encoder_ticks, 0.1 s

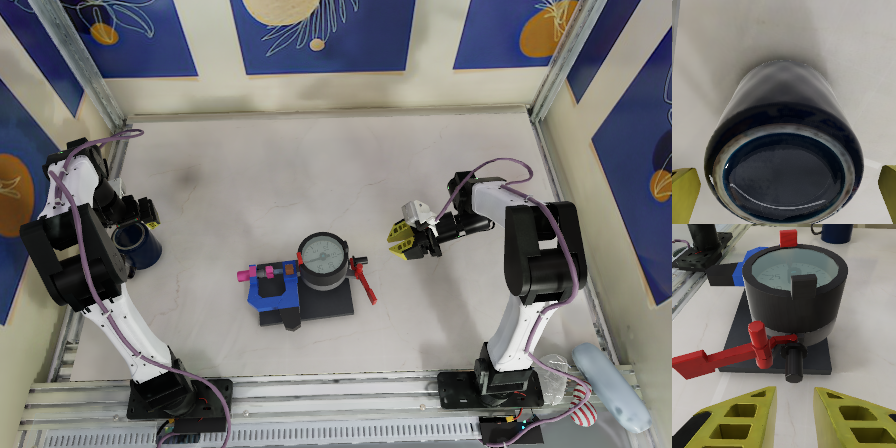R joints 4 105 62 -56 -69 -99, 275 -128 124, -13 93 -35, 99 13 -1, 17. L joints 23 112 90 -67 1 1, 340 447 90, 0 0 -100, 38 -92 0, 92. Camera -175 -7 977, 51 0 -86, -3 -100 -1
2095,3244,2751,1411,1262,919,17,2308,3320,3067,1282,2055,2057,92

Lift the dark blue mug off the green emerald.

2095,3244,2751,1411,1262,919,17,2309,3323,3037,1314,2055,2058,93
